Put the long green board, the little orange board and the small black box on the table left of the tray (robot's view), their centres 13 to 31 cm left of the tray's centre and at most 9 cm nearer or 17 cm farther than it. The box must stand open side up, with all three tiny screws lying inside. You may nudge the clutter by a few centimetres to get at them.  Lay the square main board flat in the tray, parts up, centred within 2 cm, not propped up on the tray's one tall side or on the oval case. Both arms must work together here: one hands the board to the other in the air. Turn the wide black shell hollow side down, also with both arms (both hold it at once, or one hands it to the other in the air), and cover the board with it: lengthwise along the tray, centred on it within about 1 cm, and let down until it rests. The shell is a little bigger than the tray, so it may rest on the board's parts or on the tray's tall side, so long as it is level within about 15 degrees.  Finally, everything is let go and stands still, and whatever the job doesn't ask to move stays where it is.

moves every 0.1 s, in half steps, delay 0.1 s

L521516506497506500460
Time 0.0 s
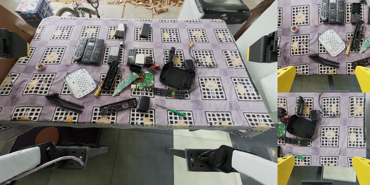C565 R591564306500589546600501499094 L411564310501589546600500499094

L542534514496512502460
L556546519493516502481
L560546520495518504500
L559546522494516505500
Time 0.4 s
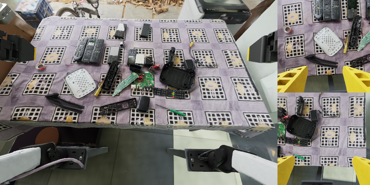C565 R591564306500589546600501499094 L418570312504590543600500491055

L558548523494516505500
L558550523494514505500
L556550522494514505500
L557550521494516505500
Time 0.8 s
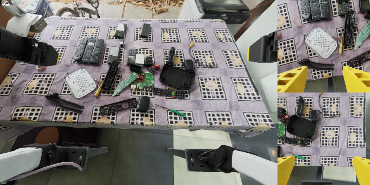C565 R591564306500589546600501499094 L429578315507592539598501480055

L558550523494516505500
L559550522494516505500
L559552522494516505500
L559552522494516505500
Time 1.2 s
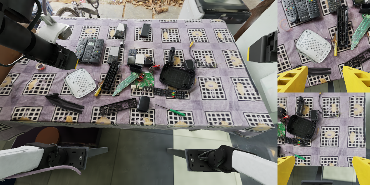C565 R591564306500589546600501499094 L439586318508594534595503469055

L559552522494518505500
L560552520494518505500
L562550521494518505500
L562550521493518502500
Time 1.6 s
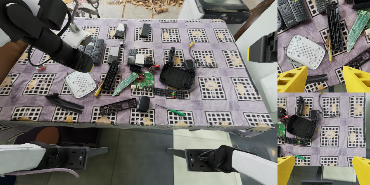C565 R591564306500589546600501499094 L449595322509595529591503460055

L562550524495518504500
L564544525496520502500
L568540526498520503500
L569534532499522502500
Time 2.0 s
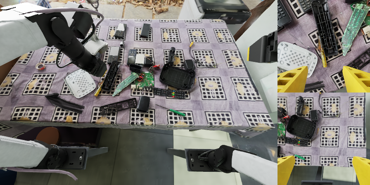C565 R591564306500589546600501499094 L458605323509597521587502451055

L572532534500522500500
L572532534500524500500
L573534533500524500500
L575532534501524498500
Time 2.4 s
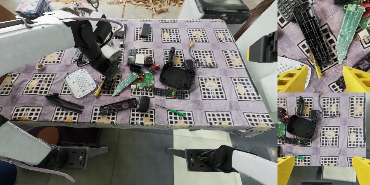C565 R591564306500589546600501499094 L468613327508599515582502443055

L576532535501522498500
L556518525502516497500
L555516524502516497500
L555510524502516497500
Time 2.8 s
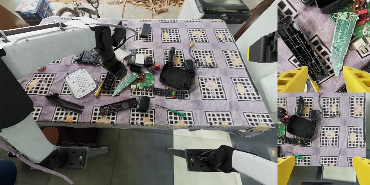C565 R591564306500589546600501499094 L476620330507599512577502436055

L558514523501518496500
L543512512500516497500
L536508509497514498500
L536502509498512496500
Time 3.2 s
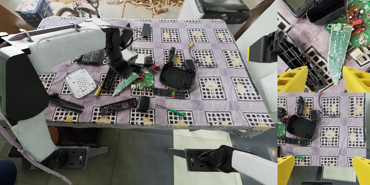C565 R591564306500589546600501499094 L482623333508599511573502432055

L539504512501512496500
L538506506500512497500
L534504505498512496500
L532504507498510496500
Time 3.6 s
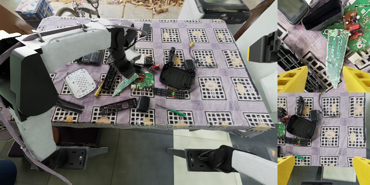C565 R591564306500589546600501499094 L485625334508599510571502430055

L532504507498510496500
L531504506500510497500
L528502503501510496500
L522498501501508496500
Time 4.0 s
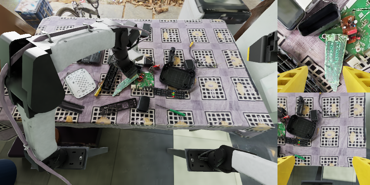C565 R591564306500589546600501499094 L487626335507599509570501428055

L519496502501506496500
L518496503501506496500
L518496503501506496500
L514498501501506496500
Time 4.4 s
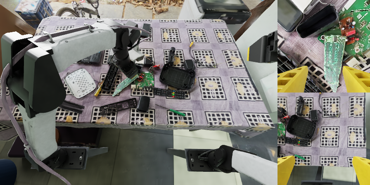C565 R591564306500589546600501499094 L488626335508599509569501427055

L511500498
L506500499
hold
hold
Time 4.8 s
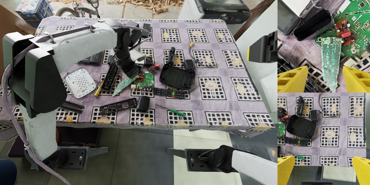C565 R591564306500589546600501499094 L489626335509599508567500426055

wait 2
L509510502489500494500
L517518498478502489500
L516532495477502488500
L513538492481502488500
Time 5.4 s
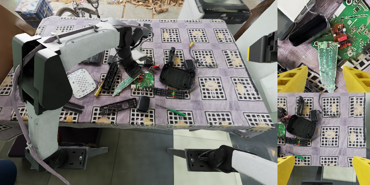C565 R591564306500589546600501499094 L492627335513599503566494425055

L502530497488500493500
L498522503494500495500
L496516509
L493516510
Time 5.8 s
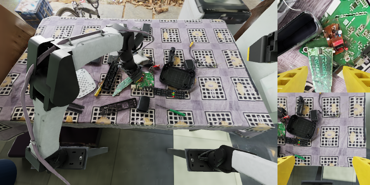C565 R591564306500589546600501499094 L495633333516599496564487424055

L491520506
L489522504
L486528499496496502500
L484528498493496502500
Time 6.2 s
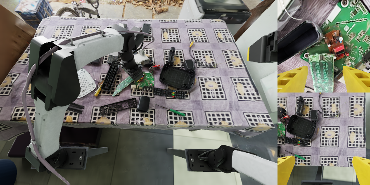C565 R591564306500589546600501499094 L496634335518598498563487424055

L481524496493496502500
L482520494493496502500
L481514496495496504500
L481514496495496504500
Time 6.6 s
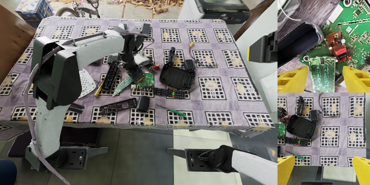C565 R591564306500589546600501499094 L496636335518598498564487424055

L481514496496496502500
L484512495
L490506497
hold
L501496498
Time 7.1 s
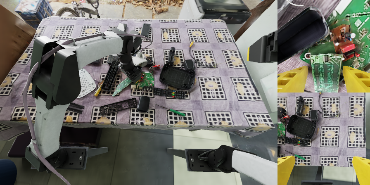C565 R591564306500589546600501499094 L494638335516599496565486425055

L501496498
L502494501
L500494500
L502494501500500500460
L503494500500500500460
L502494501500500500460
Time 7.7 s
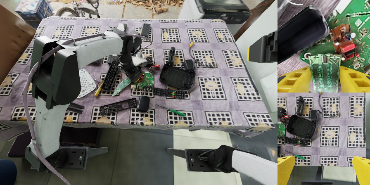C565 R591564306500589546600501499094 L494638334516599496565486425041

L502494501500500500460
L502494501500500500460
L502486501
L500476503
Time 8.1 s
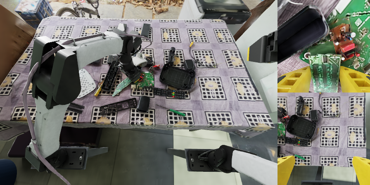C565 R591564306500589546600501499094 L493638334516599495565486425041

L502476507
L504482508
L504486508
L504486508
